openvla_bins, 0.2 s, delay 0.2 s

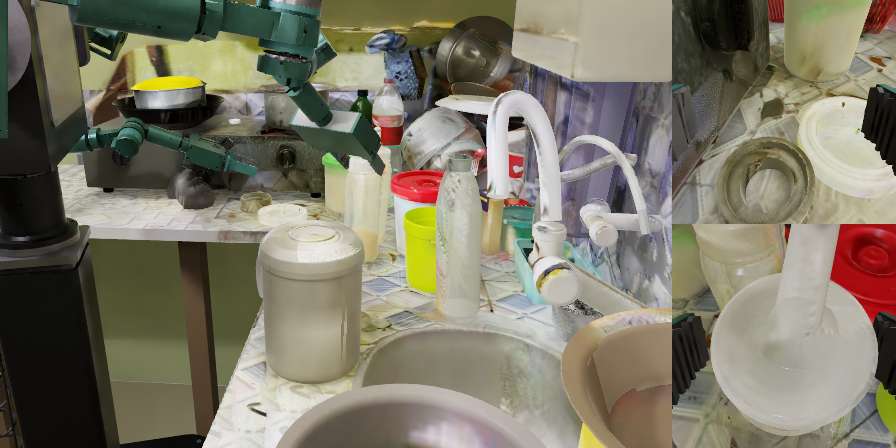R 54 -122 1189, 46 43 77, 78 21 -59, 77. L -224 -149 1512, 90 28 33, 23 33 -92, 80. Camera 503, 0 -94 -35

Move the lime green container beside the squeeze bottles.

122 122 121 128 128 128 243 128 128 128 128 128 128 255
